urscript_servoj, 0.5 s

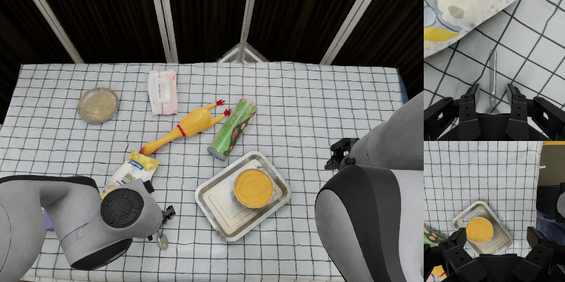R joints 0 -40 -1 -153 -1 112 45, 333 -263 312, -1 0 -100, -100 1 1, 85. L joints 18 10 -30 -165 46 173 -129, 297 121 18, 1 0 -100, 46 -89 1, 40. Camera 219 -26 830, 38 -1 -93, 1 -100 2
servoj([-0.0083, -0.6915, -0.0159, -2.6618, -0.0188, 1.9604, 0.7776]) # right
rq_move(0) # right
servoj([0.3223, 0.1796, -0.5247, -2.8833, 0.7994, 3.0118, -2.2533]) # left
rq_move(135) # left

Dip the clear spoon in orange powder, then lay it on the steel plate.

servoj([0.3560, 0.1508, -0.5771, -2.9037, 0.7093, 3.0088, -2.1750]) # left
rq_move(231) # left
